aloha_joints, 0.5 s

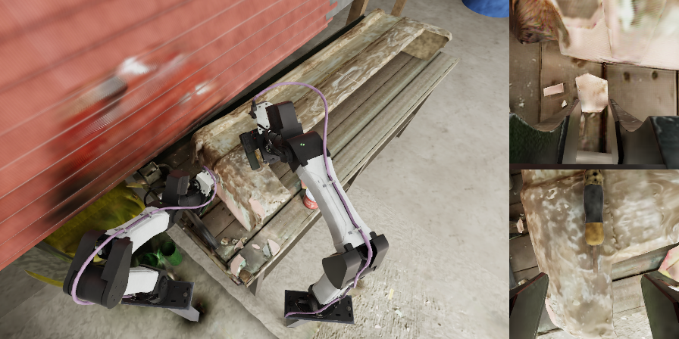R joints 29 94 106 -57 -4 -4, 357 -43 306, 59 40 -70, 57 -82 0, 86. L joints -11 76 30 3 20 20, 307 141 68, 61 -48 -63, -63 -77 -3, 26. Camera -126 -36 965, 54 2 -84, 7 -100 3
[-0.192, 1.323, 0.528, 0.055, 0.355, 0.350, 0.30, 0.503, 1.642, 1.845, -0.990, -0.071, -0.075, 0.98]

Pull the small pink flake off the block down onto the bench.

[-0.205, 1.377, 0.504, 0.016, 0.322, 0.344, 0.00, 0.503, 1.642, 1.845, -0.990, -0.071, -0.075, 1.00]
